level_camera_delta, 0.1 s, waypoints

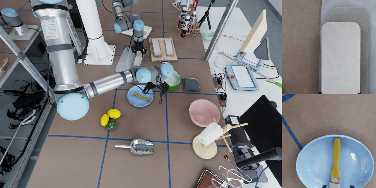R 27 887 639, -37 91 20, -47 0 -88, 40. L -17 966 1084, -1 100 0, -98 -1 18, 57. Camera 1007, 0 83 56, 100 0 0

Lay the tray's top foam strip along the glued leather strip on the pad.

R500500500500500500499 L481517480500500500497
